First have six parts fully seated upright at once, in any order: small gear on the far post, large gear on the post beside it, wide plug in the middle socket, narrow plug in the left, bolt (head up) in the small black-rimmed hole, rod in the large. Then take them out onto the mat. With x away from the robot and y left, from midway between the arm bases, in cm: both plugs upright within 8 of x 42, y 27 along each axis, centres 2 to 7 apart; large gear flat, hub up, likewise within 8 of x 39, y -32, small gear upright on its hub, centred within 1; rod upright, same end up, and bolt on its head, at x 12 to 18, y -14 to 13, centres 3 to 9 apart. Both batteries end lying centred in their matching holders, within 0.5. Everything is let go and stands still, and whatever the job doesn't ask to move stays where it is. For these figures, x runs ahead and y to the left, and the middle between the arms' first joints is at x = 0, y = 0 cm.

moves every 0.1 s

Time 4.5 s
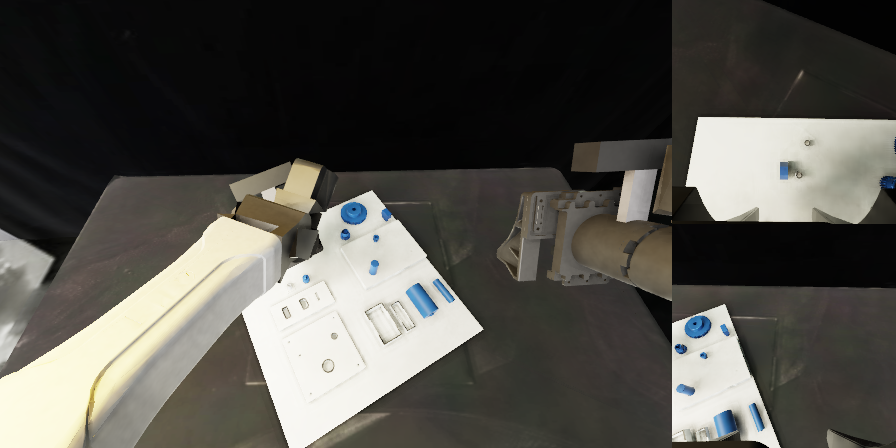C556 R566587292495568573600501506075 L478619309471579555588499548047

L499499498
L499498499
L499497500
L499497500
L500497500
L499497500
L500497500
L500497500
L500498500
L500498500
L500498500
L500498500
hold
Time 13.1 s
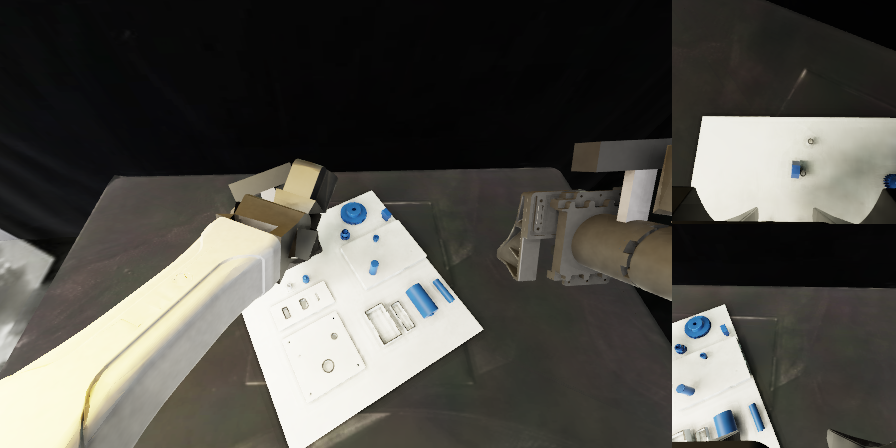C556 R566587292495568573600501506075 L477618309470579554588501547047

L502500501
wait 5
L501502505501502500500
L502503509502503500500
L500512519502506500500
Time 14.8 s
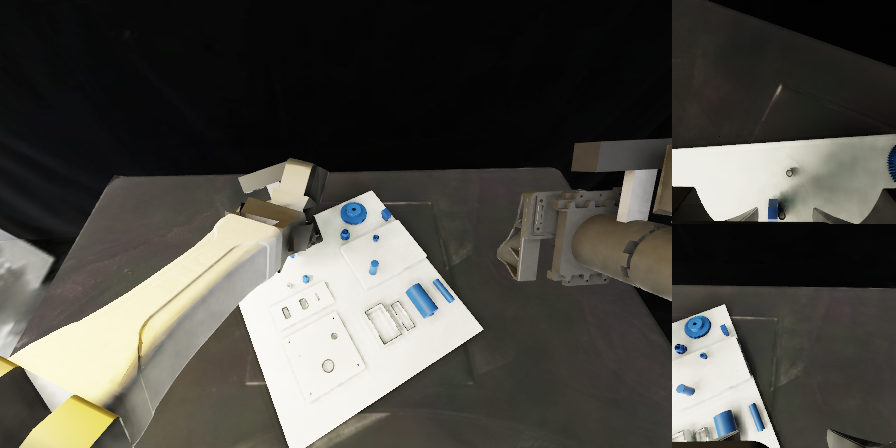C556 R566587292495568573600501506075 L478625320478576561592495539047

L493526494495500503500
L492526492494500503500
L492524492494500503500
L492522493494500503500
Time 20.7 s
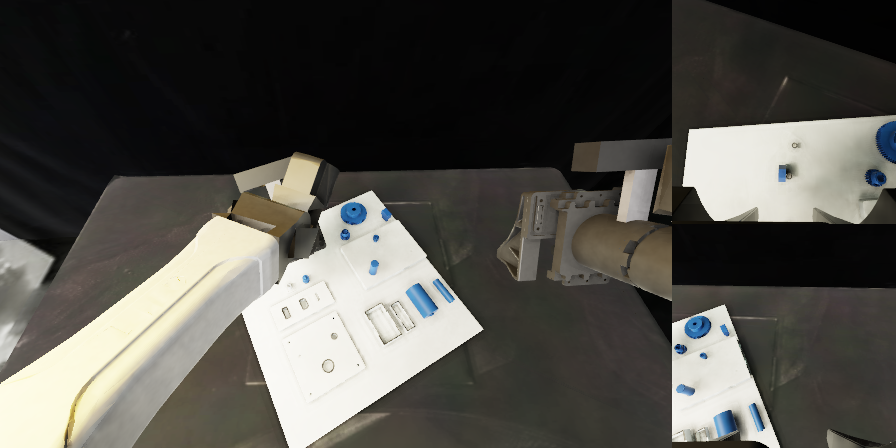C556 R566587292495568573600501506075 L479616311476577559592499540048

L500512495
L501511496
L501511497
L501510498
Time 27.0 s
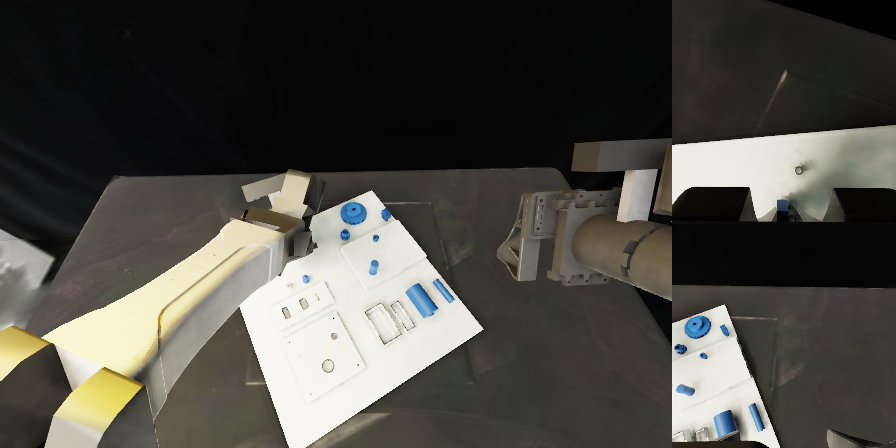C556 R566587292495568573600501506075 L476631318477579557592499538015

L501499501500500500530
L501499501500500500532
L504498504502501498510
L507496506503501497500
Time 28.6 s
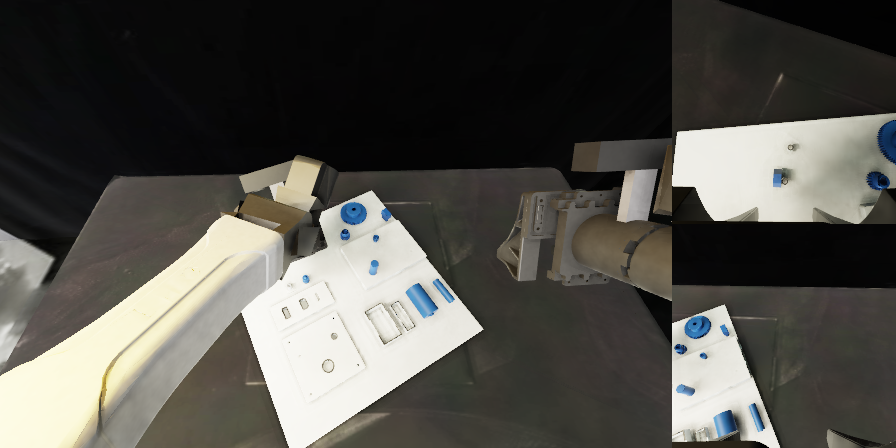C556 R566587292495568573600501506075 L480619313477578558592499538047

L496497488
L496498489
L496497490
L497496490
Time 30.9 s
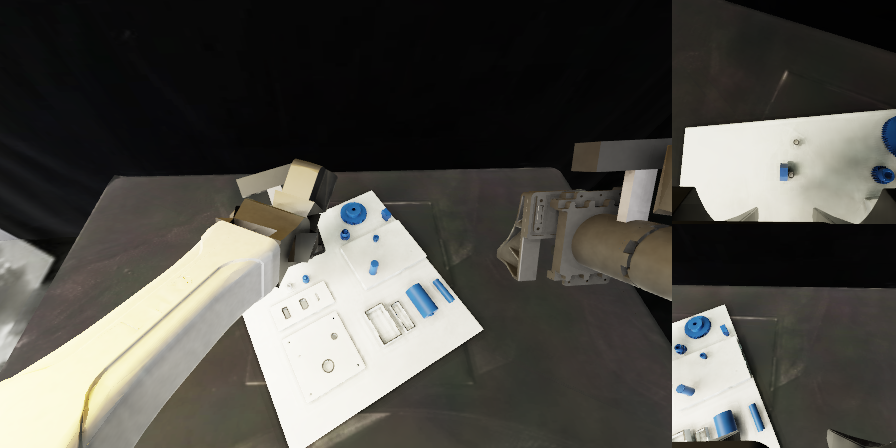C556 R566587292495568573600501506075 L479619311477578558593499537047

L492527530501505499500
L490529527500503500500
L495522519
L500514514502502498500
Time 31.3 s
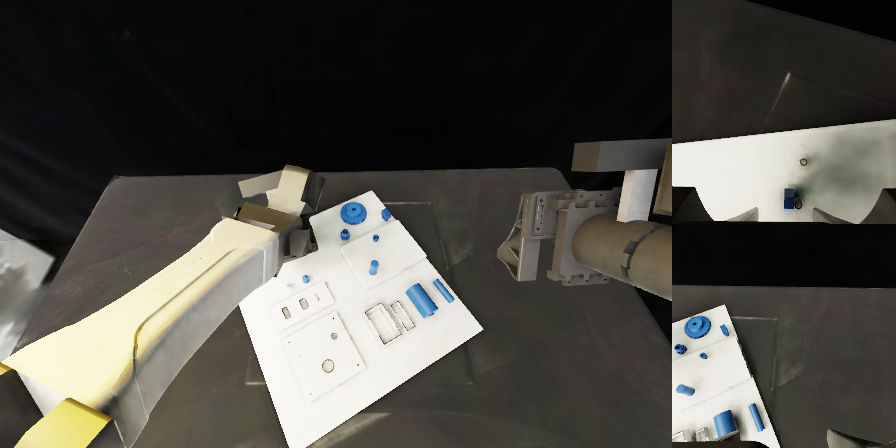C556 R566587292495568573600501506075 L476627316477579557593501536047

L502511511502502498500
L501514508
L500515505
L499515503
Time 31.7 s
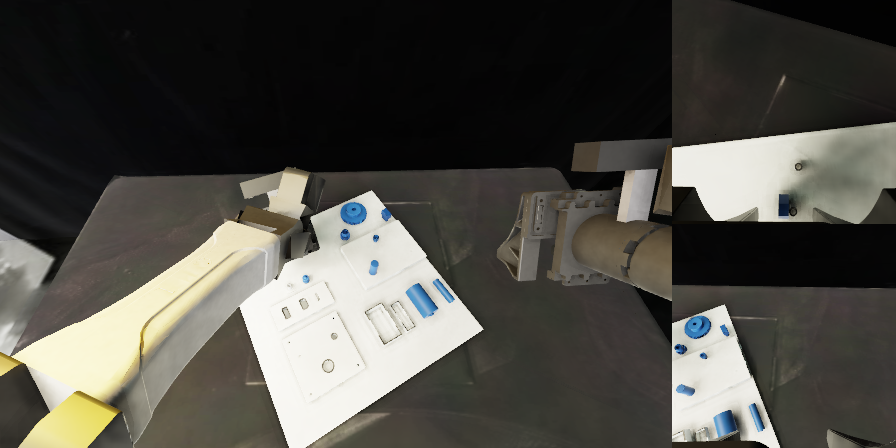C556 R566587292495568573600501506075 L476628317478578559593500536047

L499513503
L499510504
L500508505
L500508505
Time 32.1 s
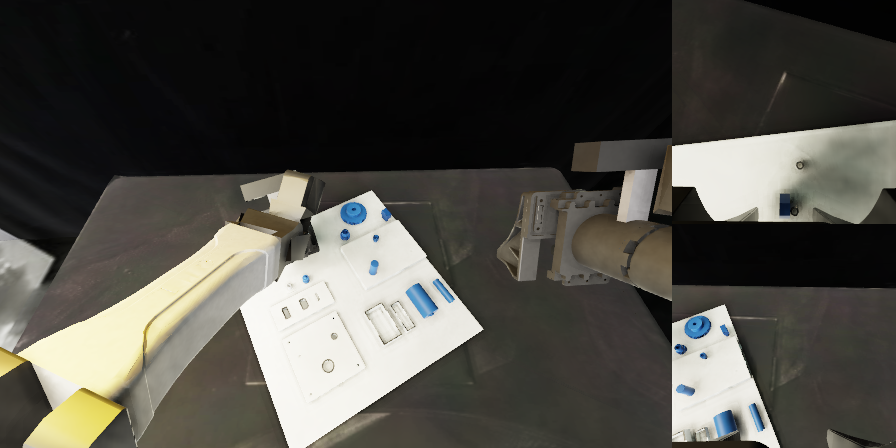C556 R566587292495568573600501506075 L476629317478578559593499536047

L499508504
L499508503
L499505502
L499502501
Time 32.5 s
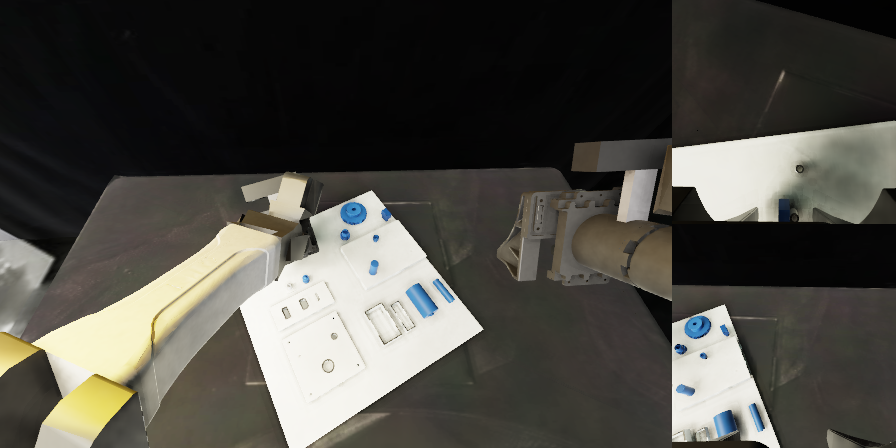C556 R566587292495568573600501506075 L476631318479578559594499535047

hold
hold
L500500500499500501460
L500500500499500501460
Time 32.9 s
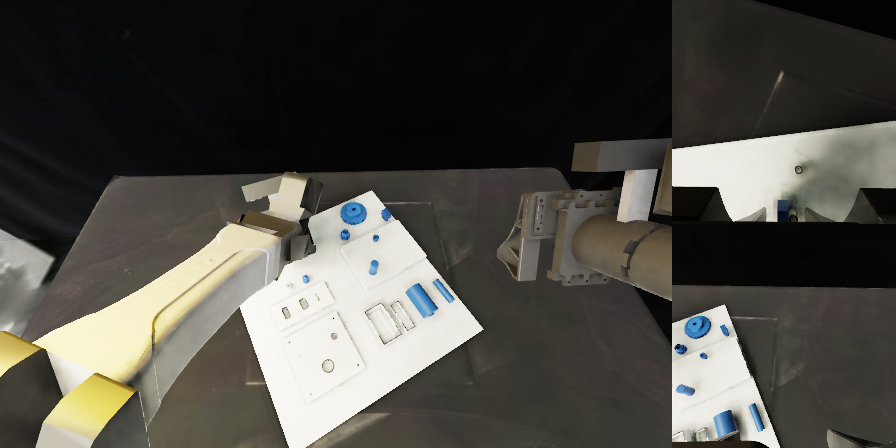C556 R566587292495568573600501506075 L476631318480578559594499534025

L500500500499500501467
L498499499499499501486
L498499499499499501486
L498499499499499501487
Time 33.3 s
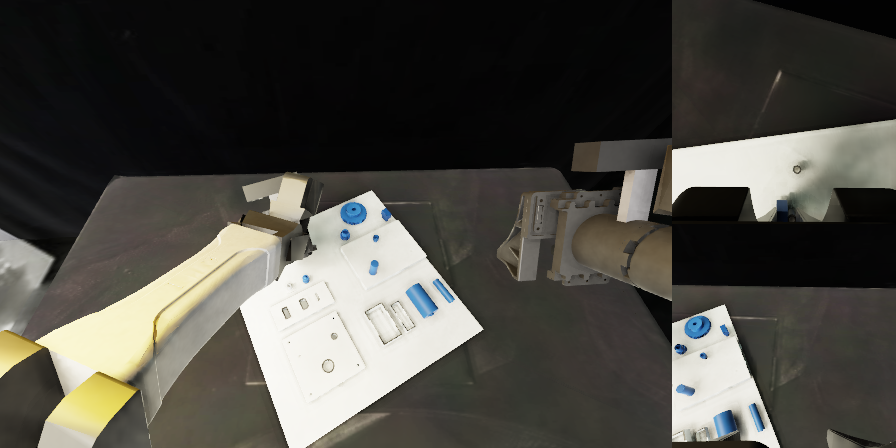C556 R566587292495568573600501506075 L476632318480578559594499534015

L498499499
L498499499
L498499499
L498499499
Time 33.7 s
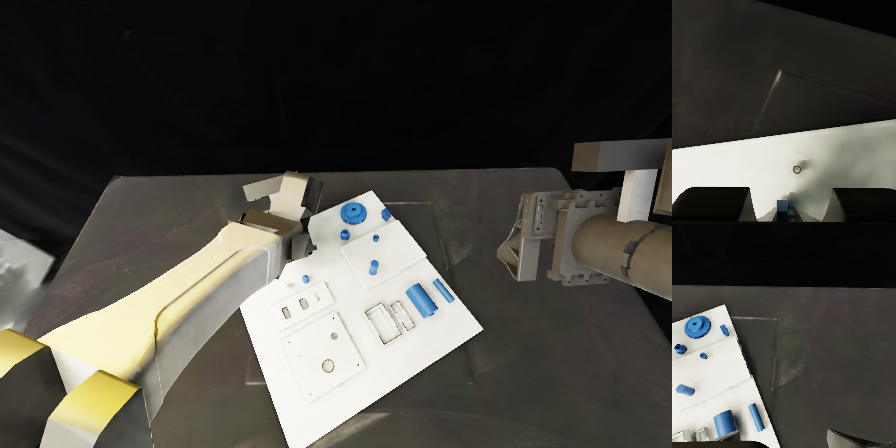C556 R566587292495568573600501506075 L476632318480579558594499534015

L498499499
L498499499
L498499499
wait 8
L500500500500500500517
L500500500500500500517
L500500500500500500520
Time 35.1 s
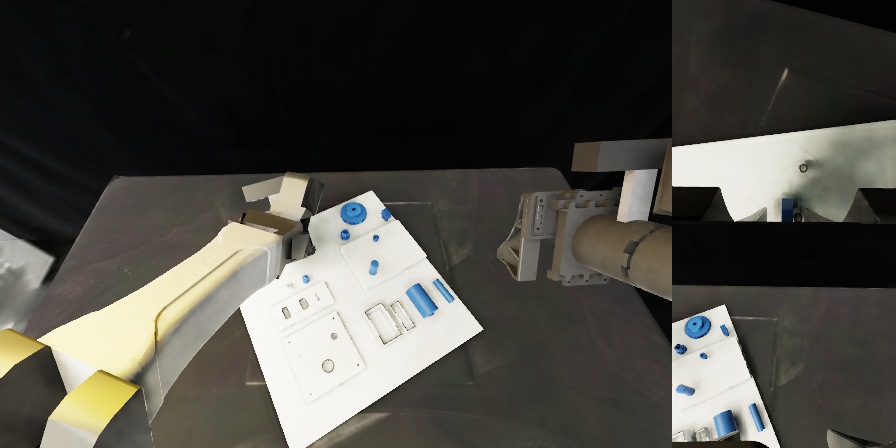C556 R566587292495568573600501506075 L475632317477579557593502536033

L504499503
L507498505502502497500
L506498505502502497500
L506498505502502497500
L506497504502502497500
L505496503501501497500
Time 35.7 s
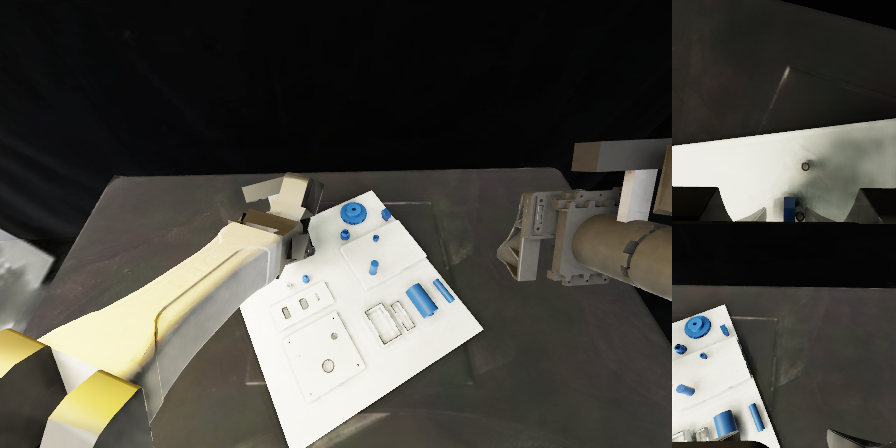C556 R566587292495568573600501506075 L475632317477579557594502535033

L504491502
L502487502
L500486503501499499500
L498487503
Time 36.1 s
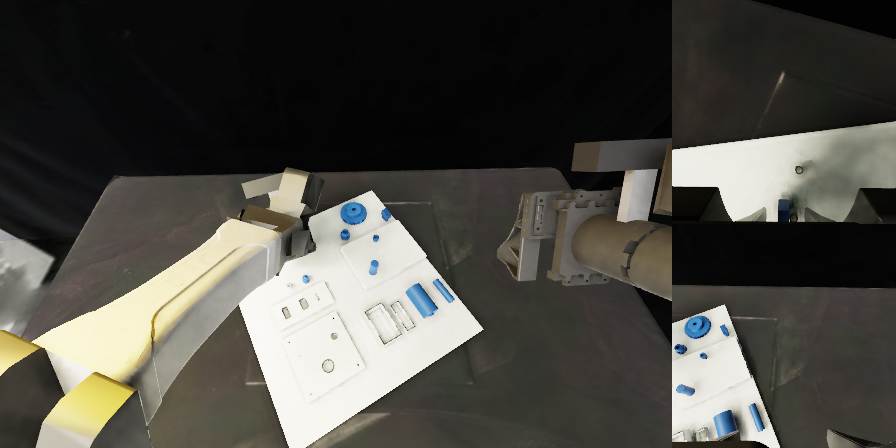C556 R566587292495568573600501506075 L476630318478579558594500535033

L497489503500498500500
L496492503500497500500
L497498502
L498504500500498500500
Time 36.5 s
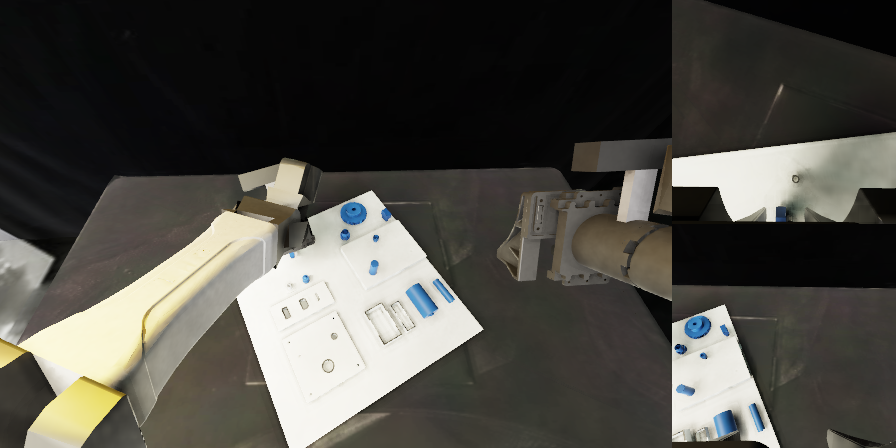C556 R566587292495568573600501506075 L476627321479578559593499536033

L498510498
L498514497
L497515496
L497516495497498501500
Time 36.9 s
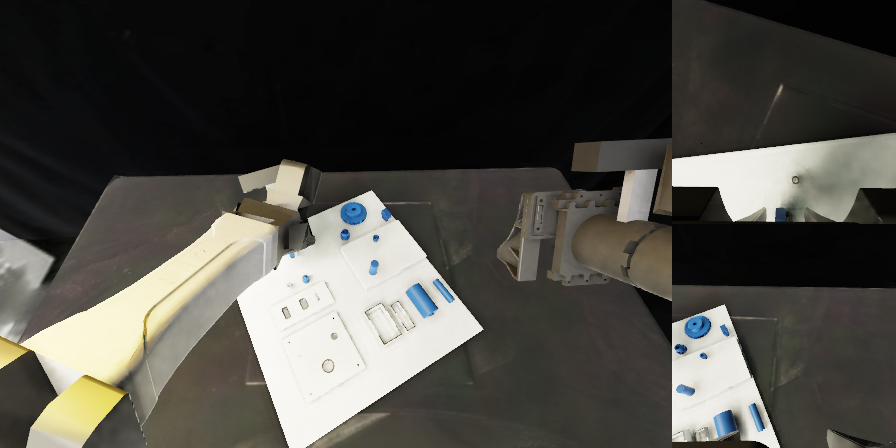C556 R566587292495568573600501506075 L476628321479578559593498536033

L497514496497498501500
L497511497
L498509497
L498507497
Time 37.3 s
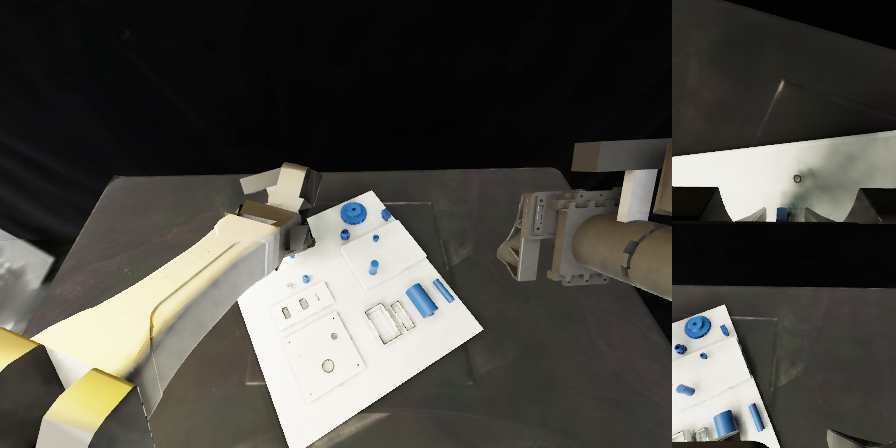C556 R566587292495568573600501506075 L476629320478578559593499536033

L498507497
L498506497
L498506497
L498504497
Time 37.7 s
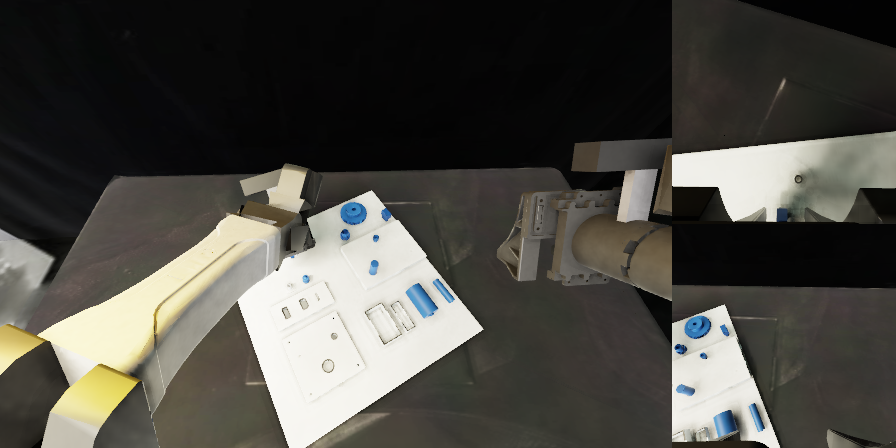C556 R566587292495568573600501506075 L475630320478578558593499537033

L498503497
L498503497
L499502498
hold
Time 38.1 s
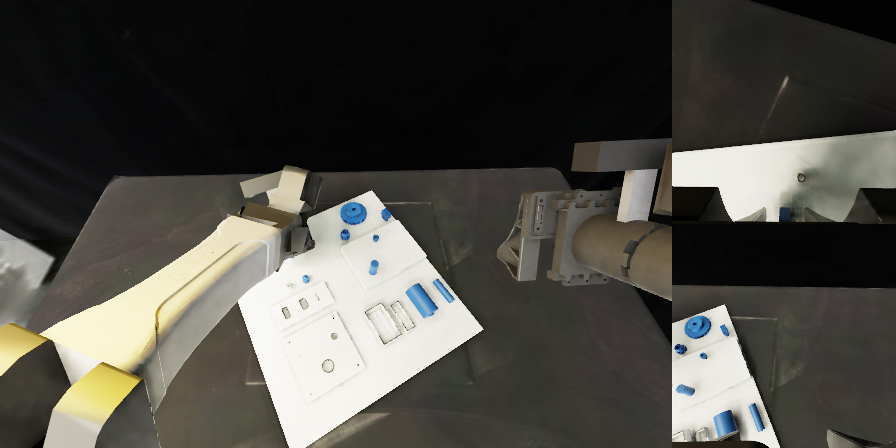C556 R566587292495568573600501506075 L475631320477579557593500537033

hold
hold
L500500500500501500467
L500500500500501500467
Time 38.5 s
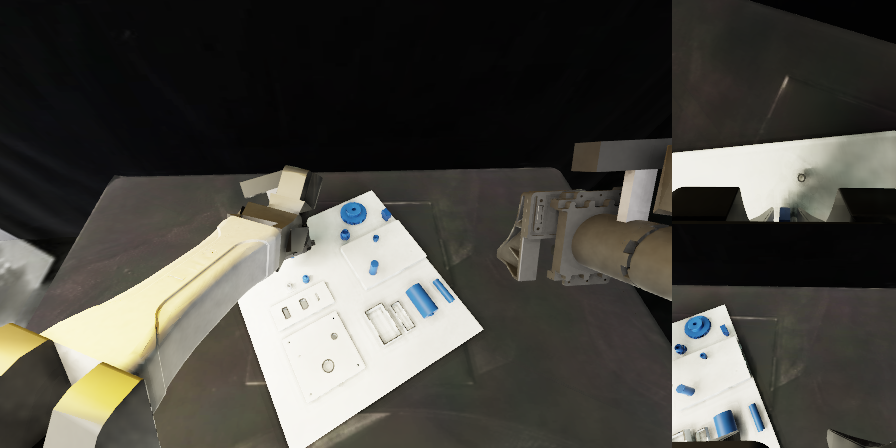C556 R566587292495568573600501506075 L475631320477579557593500537014

L500500500500501500480
L500500500500501500493
L500500500500501500493
L501500500500501500493
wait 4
L499497496499500500493
L498493493497500500493
L497482488495499501493
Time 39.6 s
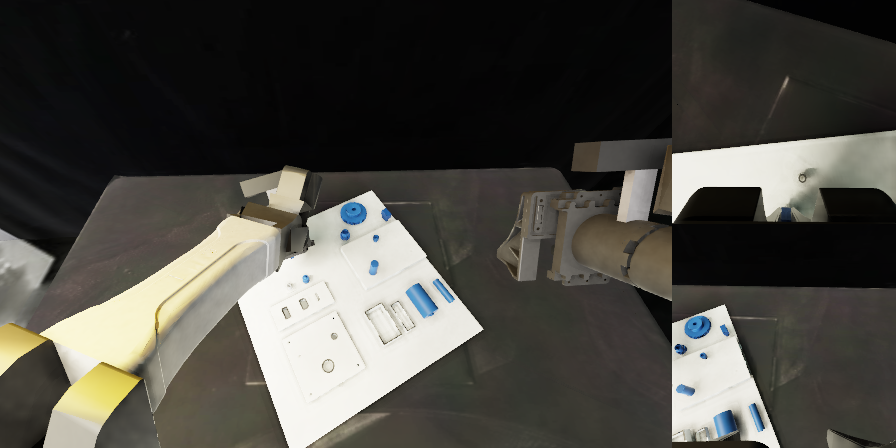C556 R566587292495568573600501506075 L475631319477579557593501537008

L495471484494497502493
L494470466490494506493
L495470454489492508493
L496472435487490512493
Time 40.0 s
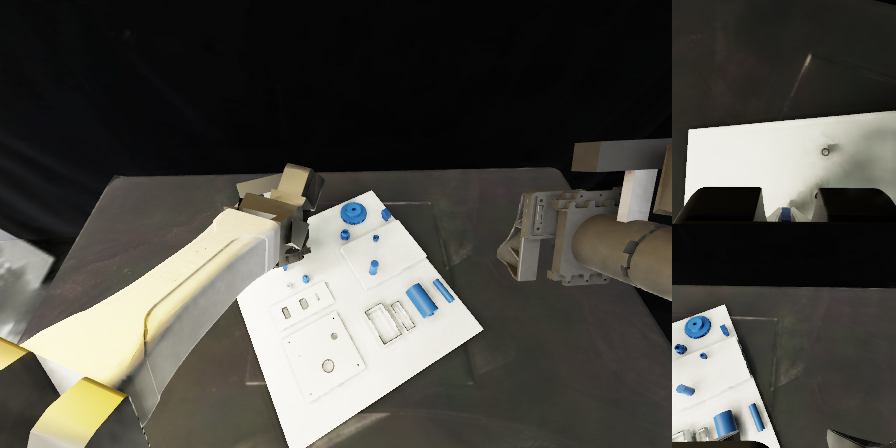C556 R566587292495568573600501506075 L472628310470584545591512540008

L501474423485490514493
L504477430488492512493
L503483442490493510494
L500490466496494506494
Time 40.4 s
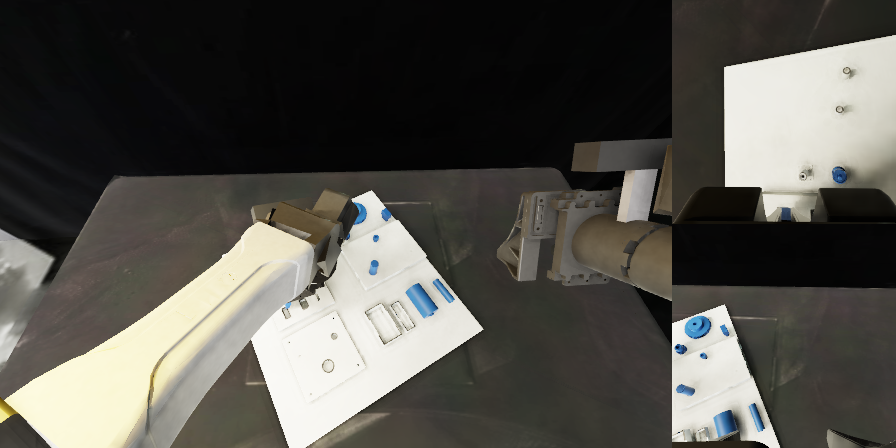C556 R566587292495568573600501506075 L476626290459586531588528540008

L500494486501496502494
L499498497504497501494
L500499502505498500494
L502496505506498499494
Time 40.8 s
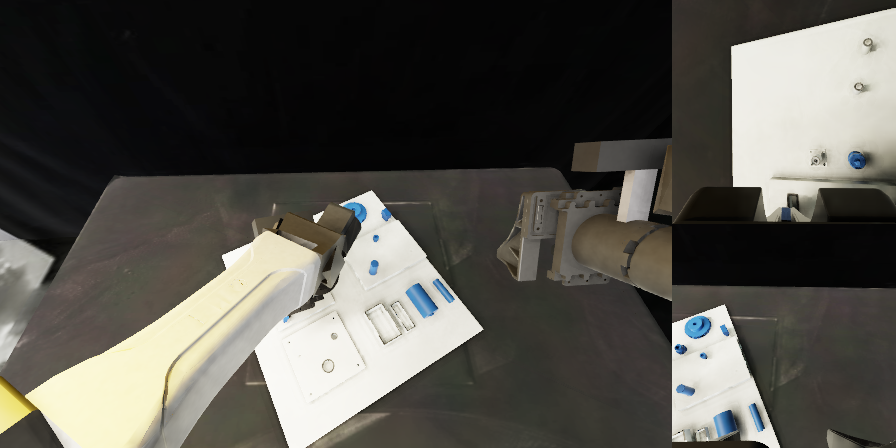C556 R566587292495568573600501506075 L475628286456586527586531540008

L502494506506498499494
L503493506506499499494
L503493506506499499494
L503493506506499499494
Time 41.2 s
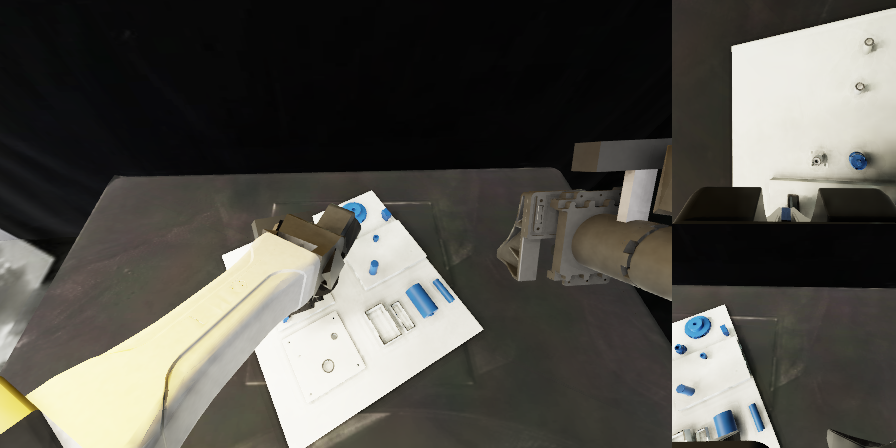C556 R566587292495568573600501506075 L475629286456586527586531540008

L503493506505499499494
L503493506505499499494
L502493506505498499494
L502493505504499499494
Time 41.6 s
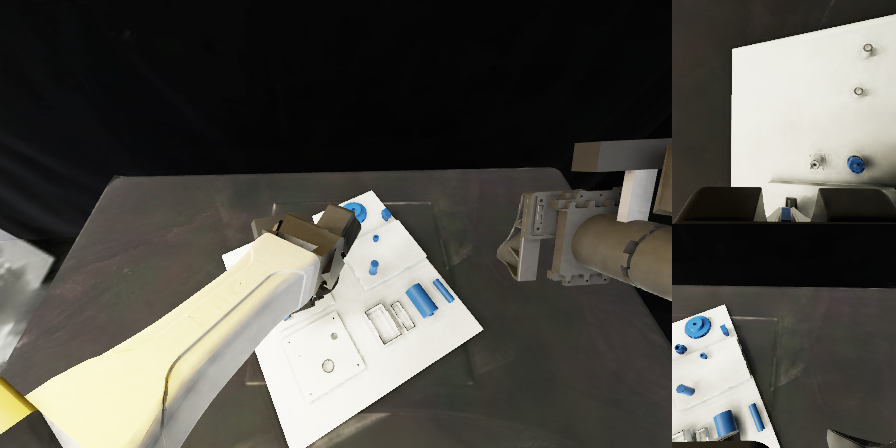C556 R566587292495568573600501506075 L475628287456585529586530542008

L501493503503499499494
L501494501
L500495500
L500497500
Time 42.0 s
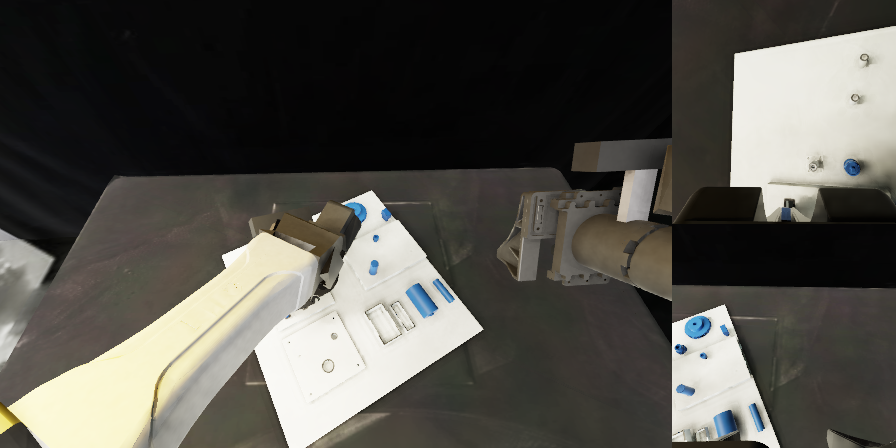C556 R566587292495568573600501506075 L475627288456585531586528543008

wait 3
L500501499
L500503498498501501494
L500504498
L500506497497501502494
L500508497497501502494
L500510497496501502494
L499512497496500502494
L499513497495500502494
L499513497495500503494
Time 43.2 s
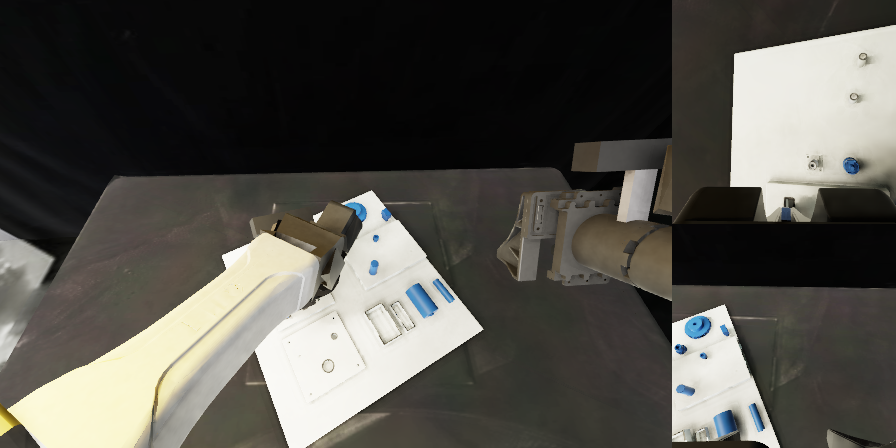C556 R566587292495568573600501506075 L476627288456585530586529543008

L499513497495500502494
L499512498496500502494
L500511498497500502494
L502511500497501501494
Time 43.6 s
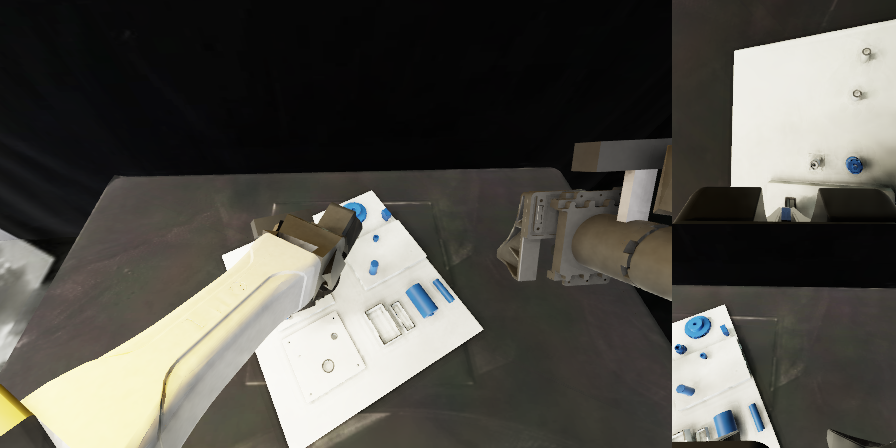C556 R566587292495568573600501506075 L475628287455585529585530542008

L504509501498501501494
L506506503500502500494
L507506504501502499494
L506506505501501498494
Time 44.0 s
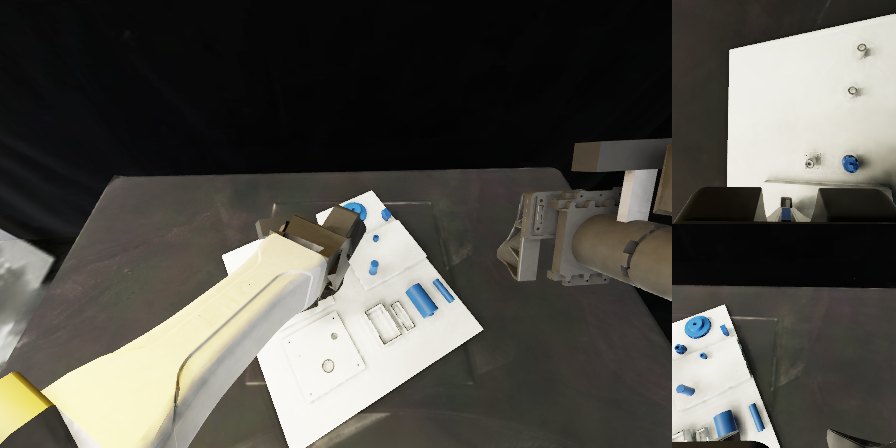C556 R566587292495568573600501506075 L476629287455584529586531542007

L503506506502500498494
L502506507
L501506508502499498494
L502506508502499498494
L502506508
L503506508
L503506508502500498494
L503506508502500498494
L503506507502500498494
L503506507502500498494
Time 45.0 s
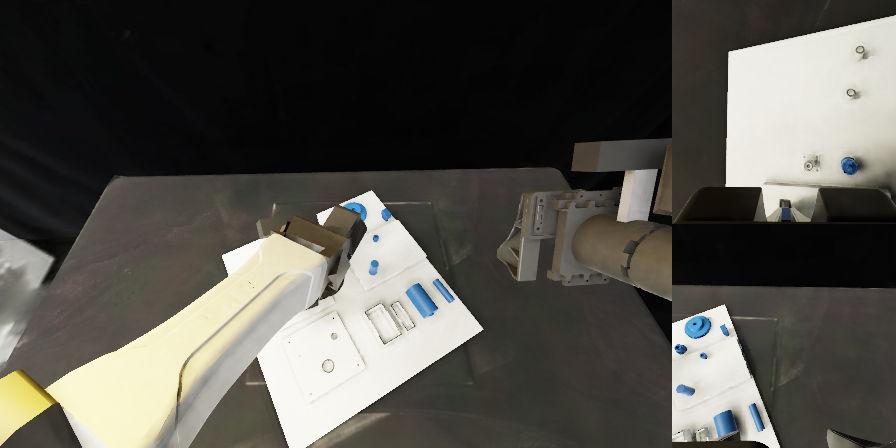C556 R566587292495568573600501506075 L476629288455584530585531542007

L503505506502500497494
L504505505501500497494
L504505504501500497494
L505505506502499497494
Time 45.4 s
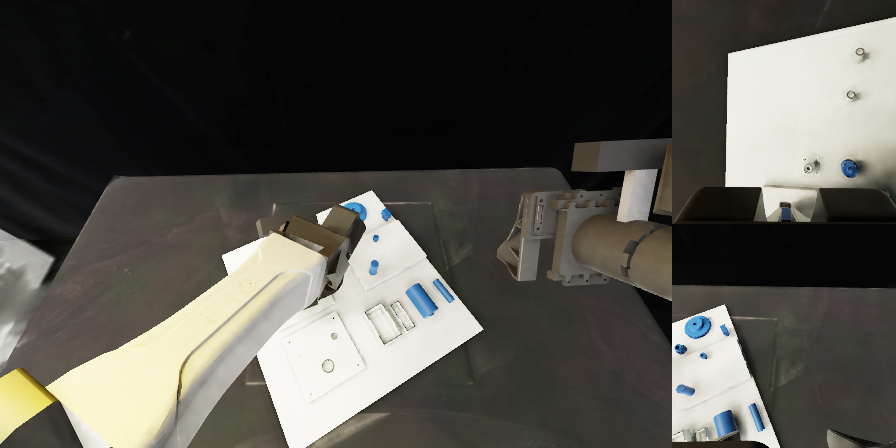C556 R566587292495568573600501506075 L476629289455584530586531541007

L505505507503499497494
L506505508503499497494
L506505509504499496494
L506505509504499496494
L506505509504499496494
L506505509503499496494
L506505509503499496494
L506505509504499497494
L506505508503499497494
L506505508504499497494
L506505508503499497494
L507504509509500493494
L507503511514500490494
L506502509518500487494
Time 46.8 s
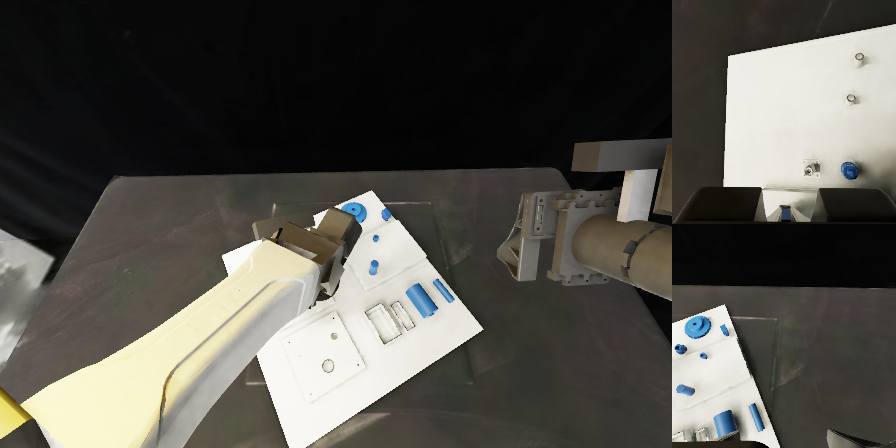C556 R566587292495568573600501506075 L475630289457583535587526543007

L505501508519499486494
L506501507518499486494
L506501507517500487494
L505503503515500488494
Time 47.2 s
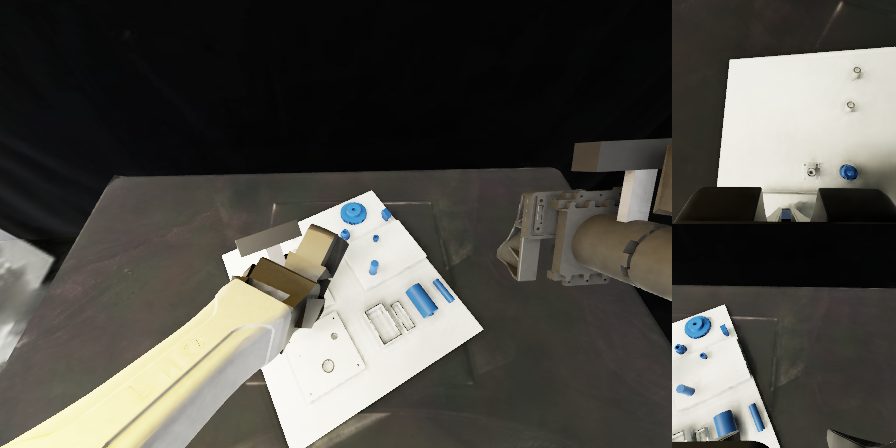C556 R566587292495568573600501506075 L475630289465580548588511546007

L503504499514500488494
L502502497508500492494
L500501496503500495494
L500500496500500497494
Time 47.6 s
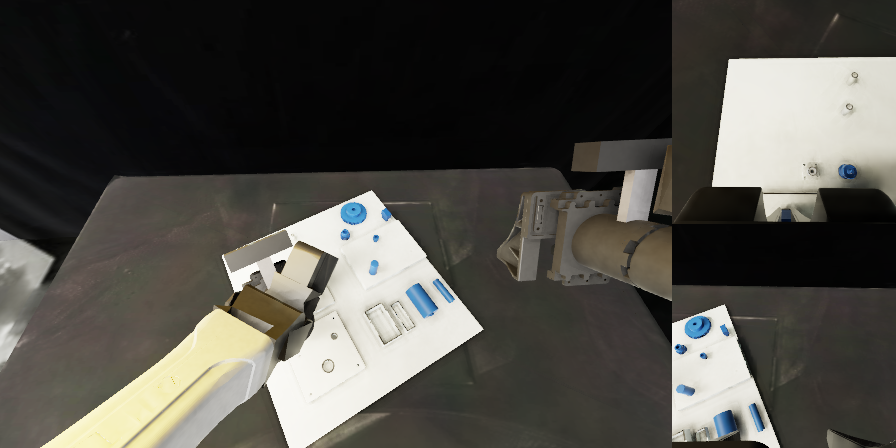C556 R566587292495568573600501506075 L475631288469578555588502547007

L501500496
L501500496
L501500496
L501500496
L501500496
L501500496
L501500496
L501500496
L501500496
L502500495
L502501495
L503501494
L503502494
L503502494
L503501494
L503502494
L503501494
L503502494
L503502494
L502501494
L502502494
L502501494
L503502494
L501499497500500499514
L500497500500500500511
L500497500500500500515
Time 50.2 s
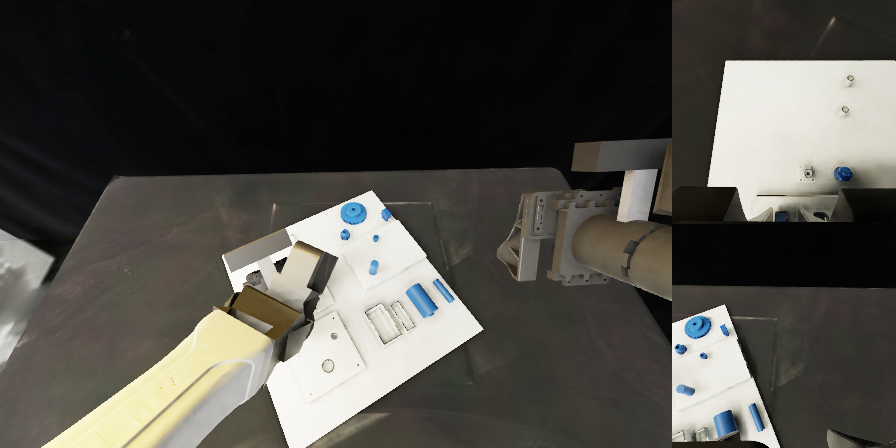C556 R566587292495568573600501506075 L475631289470577556588500547021

L499498496
L498498494497500502500
L497497493497500502500
L497497493497500502500
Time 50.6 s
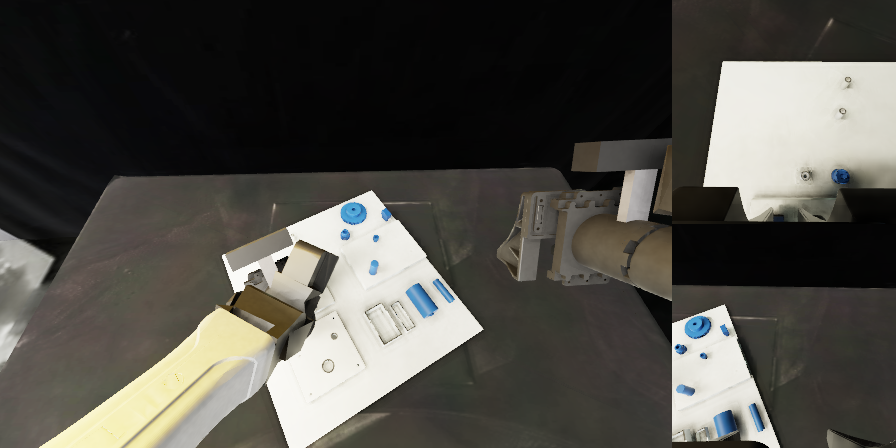C556 R566587292495568573600501506075 L476631290470577557588500547021

L497497493497500502500
L497497493
L497497493
L497498494
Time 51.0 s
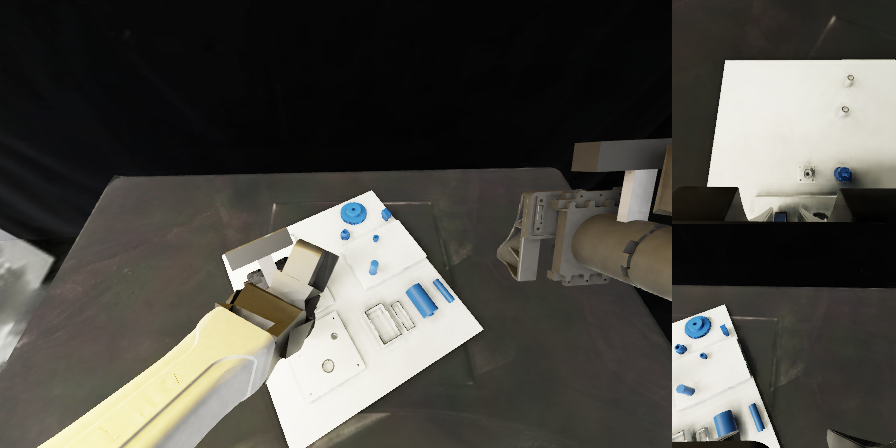C556 R566587292495568573600501506075 L475631289469578555588502547021

L497498496
L498497499
L499496501
L500496502
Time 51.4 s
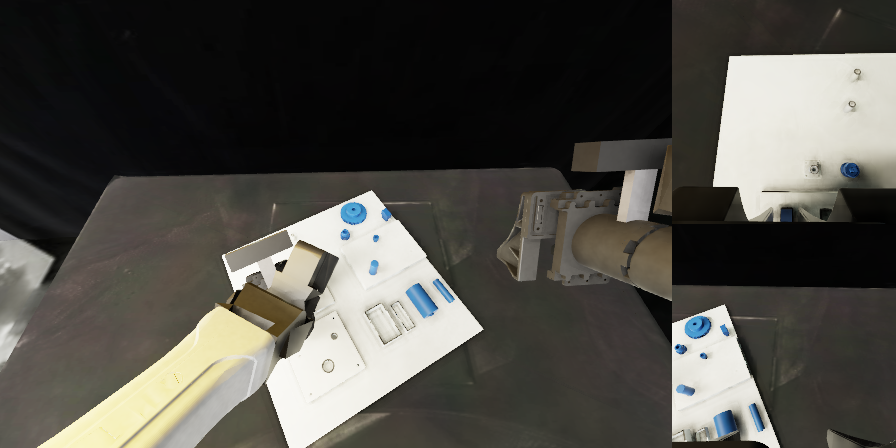C556 R566587292495568573600501506075 L474631288469578553588503547021

L501496502
L501496502
L500496502
L500498502
hold
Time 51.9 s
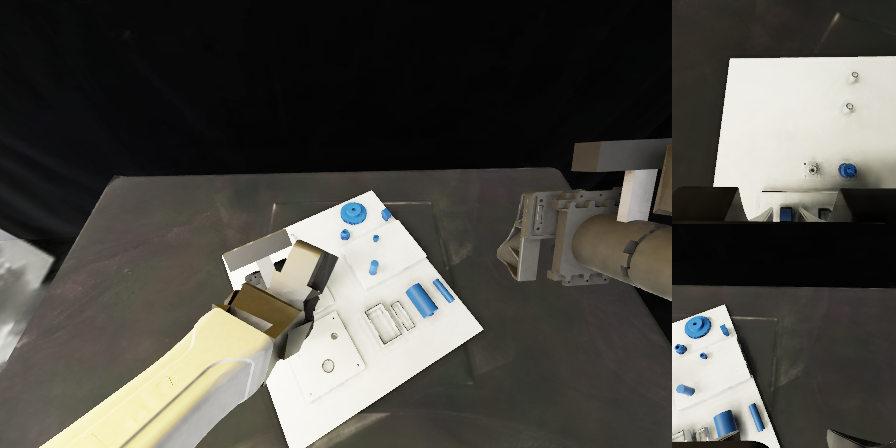C556 R566587292495568573600501506075 L475630288469578554588503547021

hold
hold
R497500504501500500460 L499498498
R494500508502499500460 L497496496498500501500
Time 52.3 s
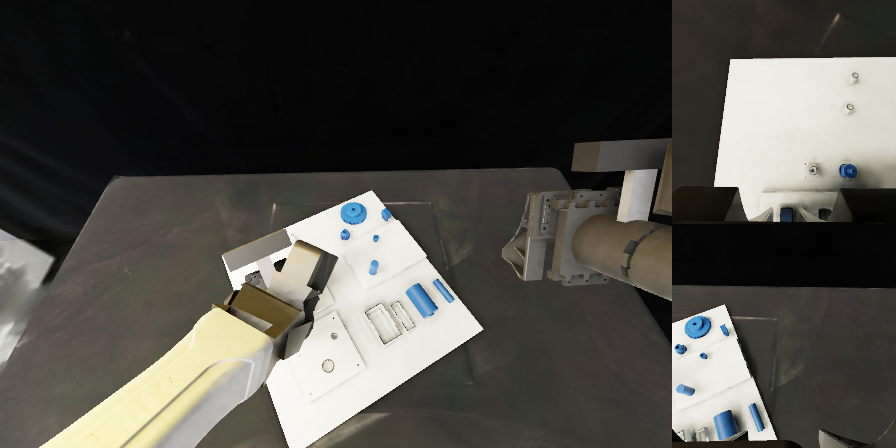C556 R566587292495568573600501506050 L474630288469578554588503547021

R479509519503495500470 L497485495
R464518530503492500492 L497476494497500501500
R445535540501488499509 L499471496498502501500
R435547544499485499500 L501471498499503500500
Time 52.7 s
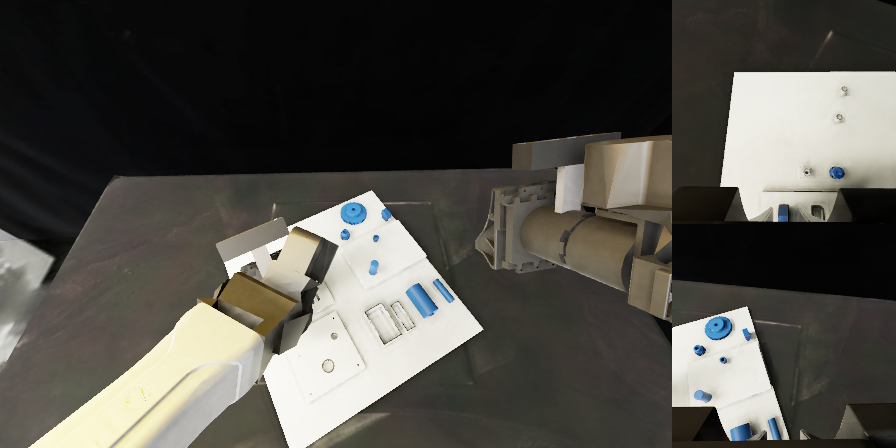C556 R553593300486568572598501519029 L475622289470577556588501547021

R430553544498484499500 L494483496497507500500
R430553543498484499500 L486493494495512501500
R439542540499486499500 L462497488493519501500
R445528539501488500500 L442499483492524501500
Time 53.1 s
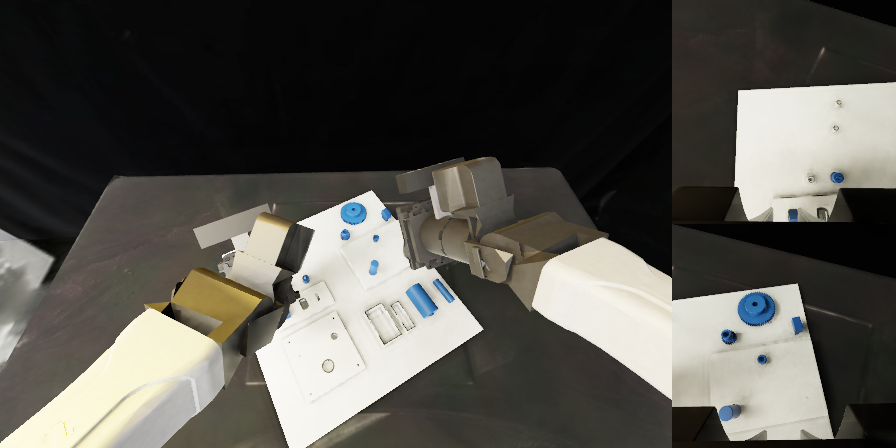C556 R532615309478577560594500535028 L468616289475578558592500540021

R462510532504492501500 L423497479492526501500
R475502524505495502500 L418494481493528500500
R487499514504497502500 L428495485495524499500
R493501509503498501500 L438499487495520498500
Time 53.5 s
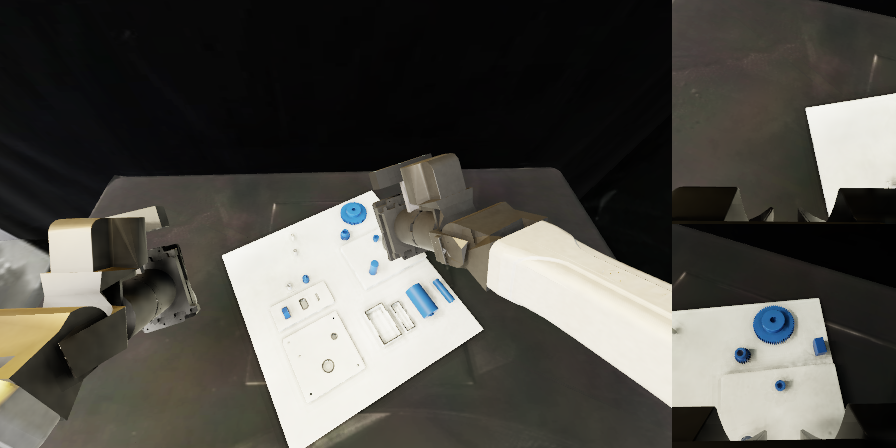C556 R526617314475575561592500539028 L437610284480579558595501531021

R494502507502498501500 L463505490495515498500
R495502506 L482507493496510498500
R495503505 L499506497497508498500
R495504504 L505506498497506498500
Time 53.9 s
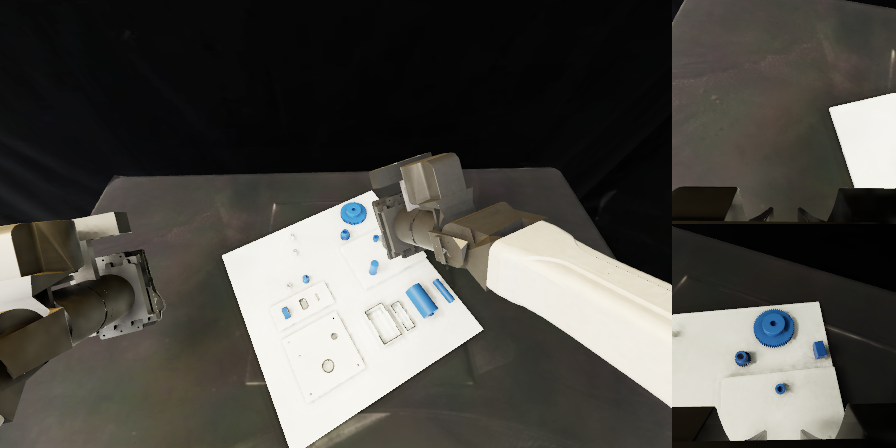C556 R525617315474574562592500539028 L428610282484580558597502525021

R495504504 L505506498497505498500
R496504503 L504506498497503498500
R496504503 L504506498497503498500
R497501502 L503506498497503498500
